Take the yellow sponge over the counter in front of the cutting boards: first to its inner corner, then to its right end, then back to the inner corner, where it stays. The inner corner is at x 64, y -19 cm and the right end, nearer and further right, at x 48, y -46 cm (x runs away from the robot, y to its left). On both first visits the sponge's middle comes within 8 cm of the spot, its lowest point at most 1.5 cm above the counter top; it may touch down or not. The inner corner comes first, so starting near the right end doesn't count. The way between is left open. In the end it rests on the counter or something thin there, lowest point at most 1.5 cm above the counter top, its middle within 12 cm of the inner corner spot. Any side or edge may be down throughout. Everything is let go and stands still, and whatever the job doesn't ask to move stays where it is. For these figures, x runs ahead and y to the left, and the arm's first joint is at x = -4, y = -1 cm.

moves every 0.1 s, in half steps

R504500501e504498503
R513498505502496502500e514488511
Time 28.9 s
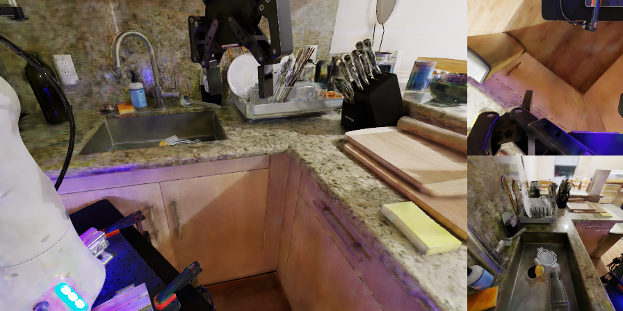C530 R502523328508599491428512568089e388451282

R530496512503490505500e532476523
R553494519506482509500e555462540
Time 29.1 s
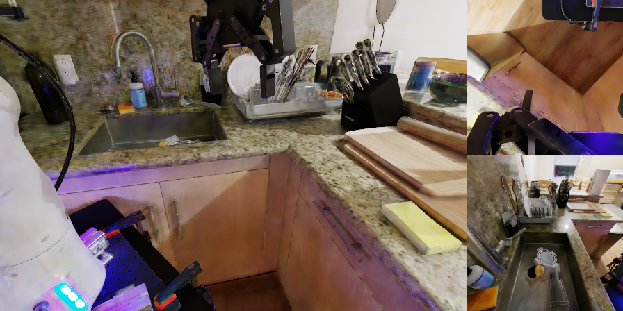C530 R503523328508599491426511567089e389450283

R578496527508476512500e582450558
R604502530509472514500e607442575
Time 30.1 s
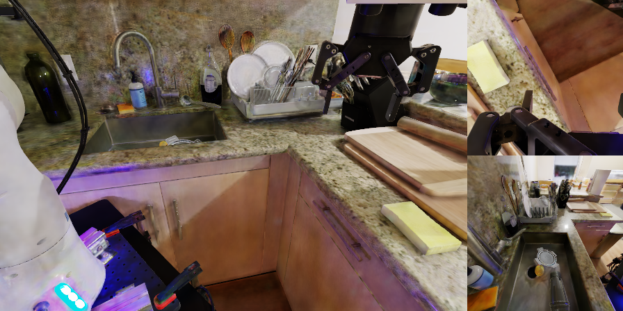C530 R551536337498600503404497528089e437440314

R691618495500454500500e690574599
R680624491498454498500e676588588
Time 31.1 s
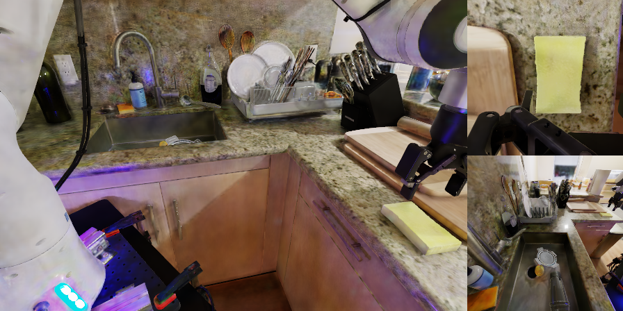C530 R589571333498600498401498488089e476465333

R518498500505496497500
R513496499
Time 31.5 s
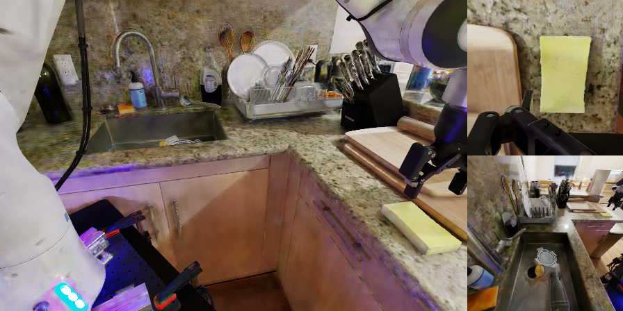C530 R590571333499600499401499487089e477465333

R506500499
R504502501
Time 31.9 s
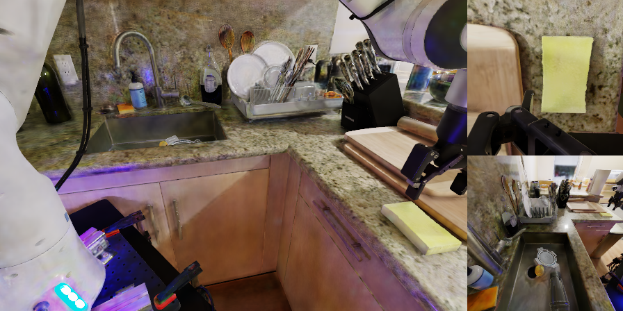C530 R591571332499600500401499487089e477465333

hold
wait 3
R502528500500502500493
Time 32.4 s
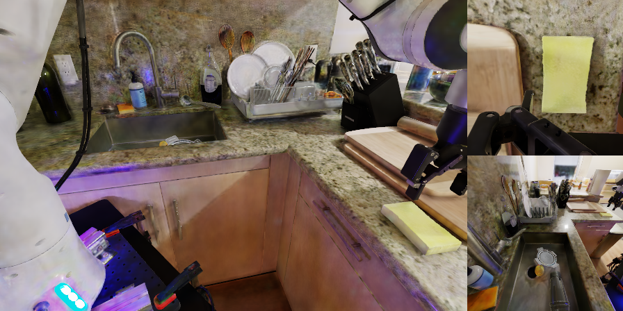C530 R591571333499600500401499487088e477466333

R502552500500502500493
R502568500498502500494
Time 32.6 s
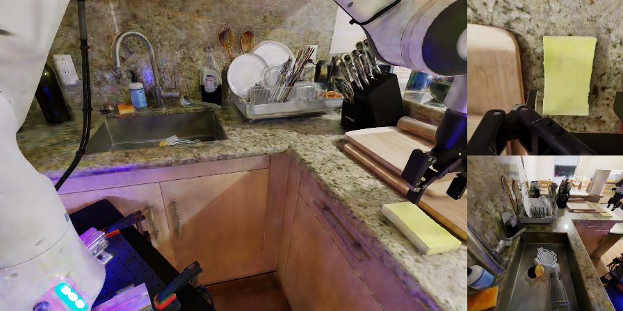C530 R591574333500600500401500487082e478467333

R502572498
R500550498
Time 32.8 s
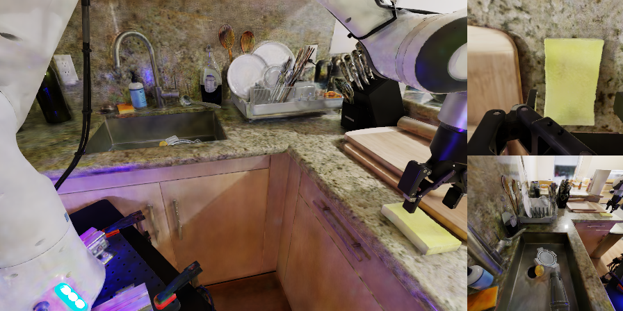C530 R592580333499600499401499488082e480469334

R498538500
R498528500
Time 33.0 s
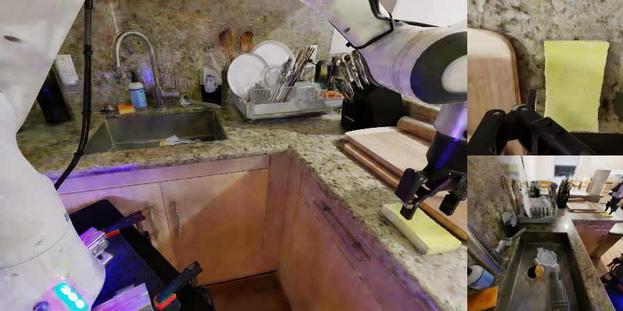C530 R592583332499600499401499488082e481471335

R498524500
R496522499
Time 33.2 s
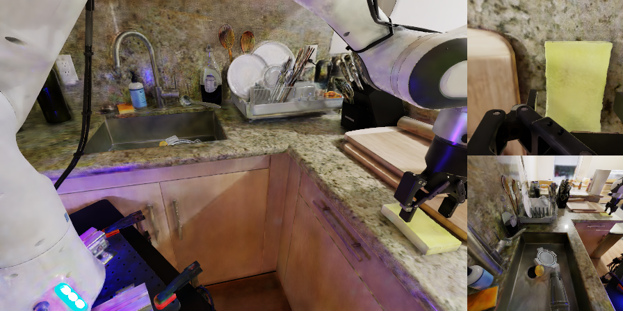C530 R592584332500600499401499488082e481471335

R496522499
R496522501
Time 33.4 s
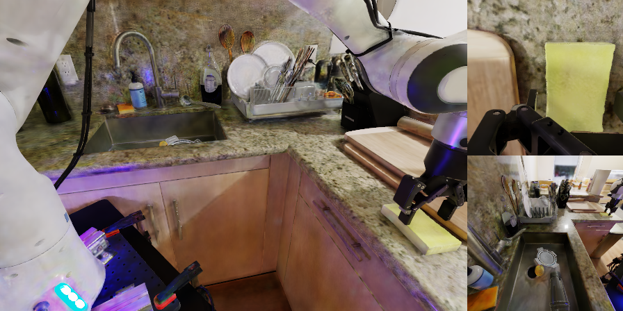C530 R592586332500600499401499488082e482472335

R496516501
R494516501
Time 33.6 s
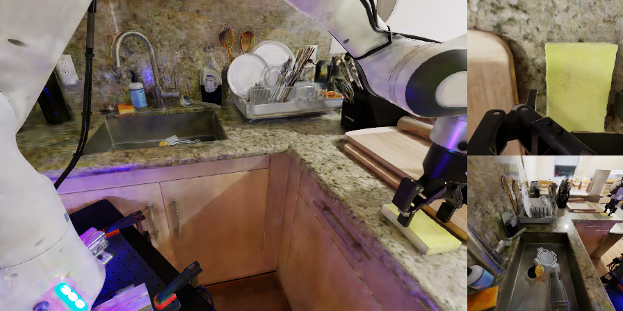C530 R592587332500600499401499488082e482473335

R494516501
R494512501
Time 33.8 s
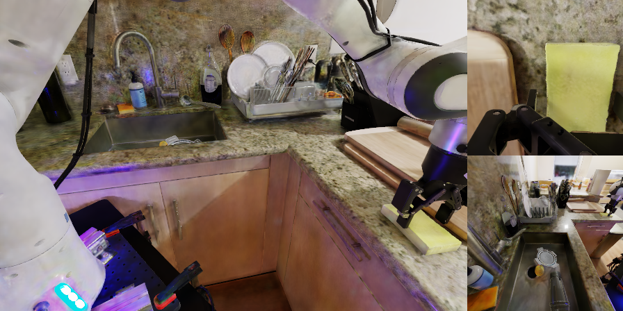C530 R592588332500600499401499488082e483473335

R494508501
R494504501
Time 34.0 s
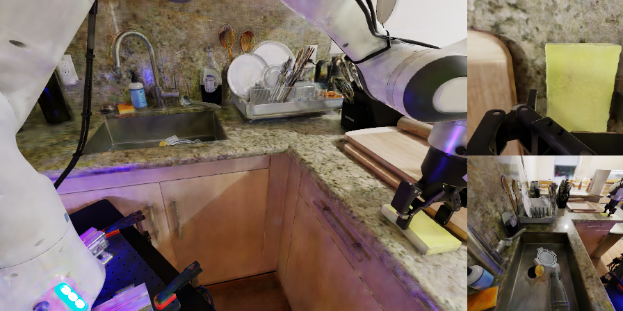C530 R592589333500600499401499488082e483473335

R494502501
R494502499
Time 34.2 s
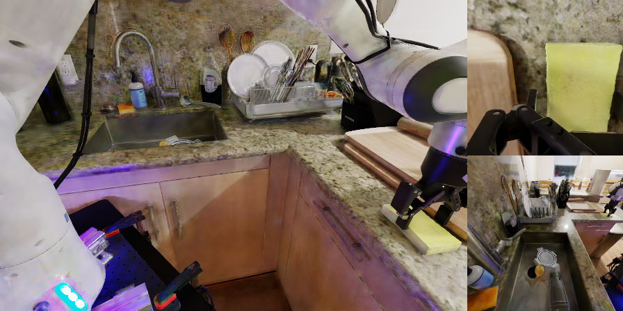C530 R592589333500600499401500488082e483473335

R494500499
R494500499
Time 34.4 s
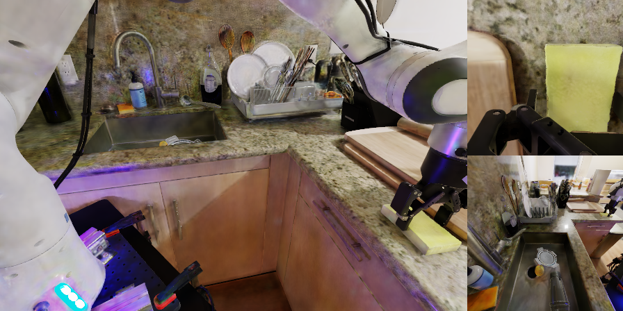C530 R592589332500600499401500488082e483473335

R496498501
R496496501
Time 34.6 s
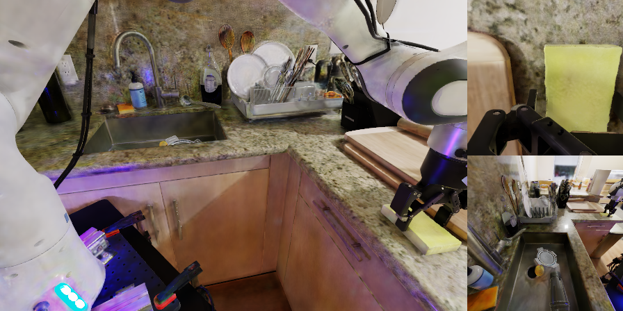C530 R592590332500600499401500488082e483473335

R496496501
R496494501
R496494501
R498494502
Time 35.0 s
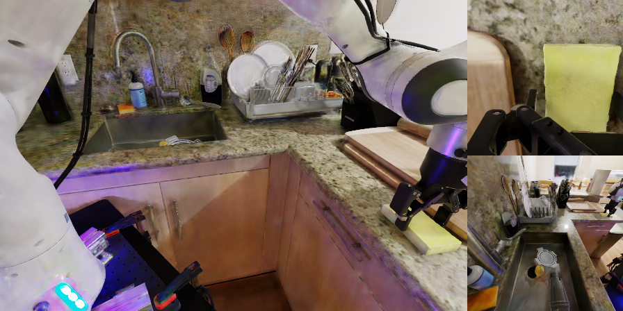C530 R591589332500600500401500488082e483473335

R498496502
hold
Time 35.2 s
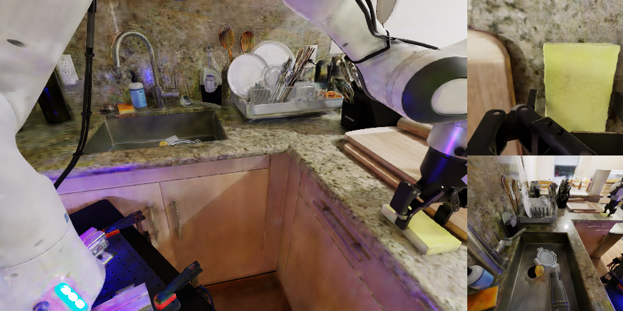C530 R591589333500600500401500488082e482473335

hold
hold
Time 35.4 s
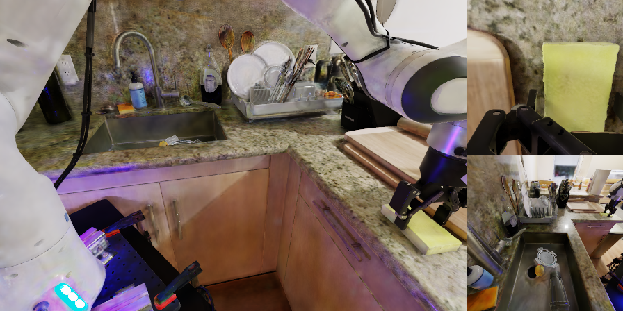C530 R591589333500600500401500488082e482473335

hold
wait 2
R500500500500500500460
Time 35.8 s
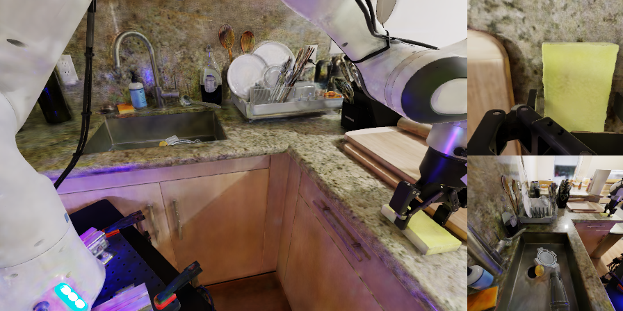C530 R591589333500600500401500488080e482473335

R500500500500500500460
R500500500500500500460
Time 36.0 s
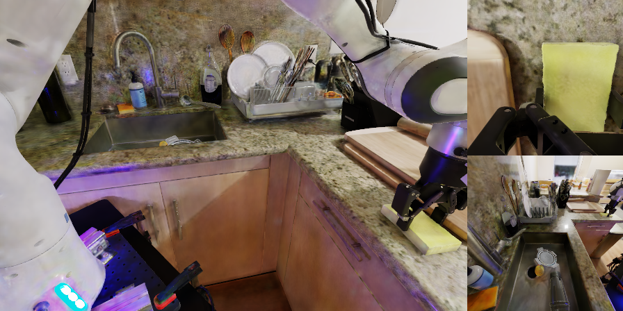C530 R591589333500600500401500488064e482473335

R500500500500500500460
R500500498500500500460
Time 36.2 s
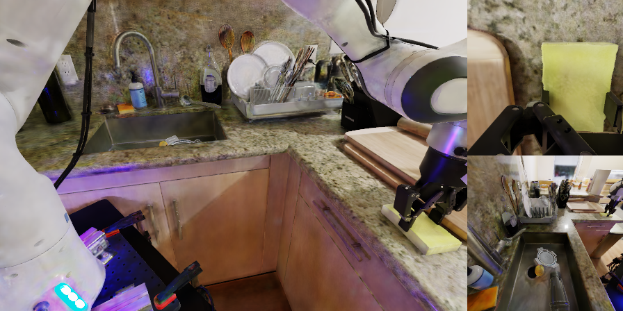C530 R591589333500600500401500488058e482473335

R500500498500500500460
R494498521500498500460
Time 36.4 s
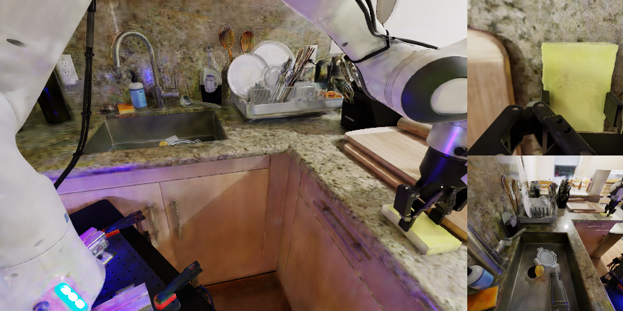C530 R591589333500600500401500488058e482473335

R489496543500498500460
R479496569
